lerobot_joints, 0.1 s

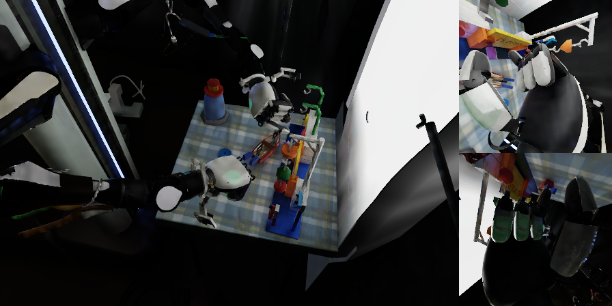R joints -33 -42 52 -39 23 -25, 403 -159 105, -25 56 -79, -82 -56 -13, 28, tips 49 105 69, 59 58 79, 27 85 -4, 45 78 -12, 57 81 -32. L joints 25 -66 75 66 -38 62, 540 71 141, 41 -17 -90, 6 -98 21, 36, tips 36 -105 74, 40 -46 80, 18 -76 6, 34 -76 -8, 48 -75 -21. Camera 505 -573 815, -13 59 -79, 98 21 0
{"right_j1.pos": -33.2, "right_j2.pos": -42.1, "right_j3.pos": 52.2, "right_j4.pos": -39.4, "right_j5.pos": 22.7, "right_j6.pos": -24.9, "right_grip.pos": 30, "right_thumb_x.pos": 49.3, "right_thumb_y.pos": 104.6, "right_thumb_z.pos": 68.8, "right_index_x.pos": 58.9, "right_index_y.pos": 58.3, "right_index_z.pos": 79.1, "right_middle_x.pos": 27.1, "right_middle_y.pos": 85.0, "right_middle_z.pos": -4.5, "right_ring_x.pos": 44.9, "right_ring_y.pos": 78.1, "right_ring_z.pos": -12.2, "right_little_x.pos": 56.7, "right_little_y.pos": 80.6, "right_little_z.pos": -31.7, "left_j1.pos": 25.4, "left_j2.pos": -65.5, "left_j3.pos": 74.9, "left_j4.pos": 65.6, "left_j5.pos": -38.1, "left_j6.pos": 62.3, "left_grip.pos": 38, "left_thumb_x.pos": 36.5, "left_thumb_y.pos": -105.2, "left_thumb_z.pos": 73.9, "left_index_x.pos": 40.1, "left_index_y.pos": -45.7, "left_index_z.pos": 80.3, "left_middle_x.pos": 18.4, "left_middle_y.pos": -76.1, "left_middle_z.pos": 5.5, "left_ring_x.pos": 33.7, "left_ring_y.pos": -75.6, "left_ring_z.pos": -7.8, "left_little_x.pos": 48.5, "left_little_y.pos": -75.3, "left_little_z.pos": -21.1}

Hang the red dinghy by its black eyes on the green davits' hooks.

{"right_j1.pos": -36.3, "right_j2.pos": -37.7, "right_j3.pos": 54.6, "right_j4.pos": -44.6, "right_j5.pos": 24.4, "right_j6.pos": -10.3, "right_grip.pos": 37, "right_thumb_x.pos": 49.3, "right_thumb_y.pos": 104.1, "right_thumb_z.pos": 68.7, "right_index_x.pos": 58.9, "right_index_y.pos": 58.8, "right_index_z.pos": 78.9, "right_middle_x.pos": 27.1, "right_middle_y.pos": 85.0, "right_middle_z.pos": -4.5, "right_ring_x.pos": 45.0, "right_ring_y.pos": 78.1, "right_ring_z.pos": -12.1, "right_little_x.pos": 56.8, "right_little_y.pos": 80.6, "right_little_z.pos": -31.7, "left_j1.pos": 30.0, "left_j2.pos": -65.6, "left_j3.pos": 79.9, "left_j4.pos": 68.4, "left_j5.pos": -50.8, "left_j6.pos": 67.5, "left_grip.pos": 47, "left_thumb_x.pos": 36.5, "left_thumb_y.pos": -105.2, "left_thumb_z.pos": 73.9, "left_index_x.pos": 40.1, "left_index_y.pos": -46.0, "left_index_z.pos": 80.2, "left_middle_x.pos": 18.4, "left_middle_y.pos": -76.1, "left_middle_z.pos": 5.5, "left_ring_x.pos": 33.7, "left_ring_y.pos": -75.6, "left_ring_z.pos": -7.9, "left_little_x.pos": 48.5, "left_little_y.pos": -75.3, "left_little_z.pos": -21.1}
